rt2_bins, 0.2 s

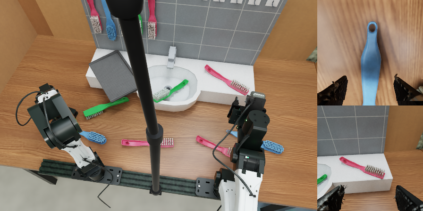R 254 -277 286, 96 -10 -25, -11 -99 -1, 57. L 189 431 38, 2 7 -100, 97 -23 0, 61. Camera -210 -34 981, 51 7 -86, 13 -99 0

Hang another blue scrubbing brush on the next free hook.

0 128 128 128 128 128 128 106 129 129 123 128 128 128 93
